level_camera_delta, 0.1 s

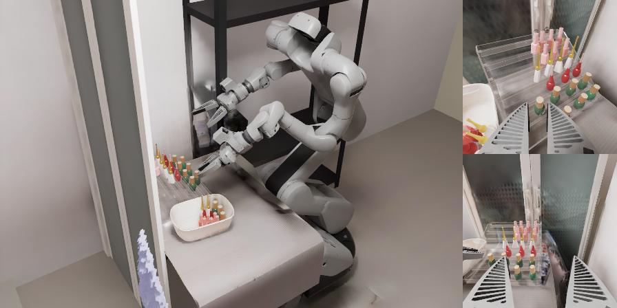R -131 1049 1809, -79 35 -51, -53 2 85, 119. L -120 1136 1536, -75 66 0, -1 0 100, 34. Camera 1272, 0 56 83, 100 0 0

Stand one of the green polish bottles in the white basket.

L490511503500501496499
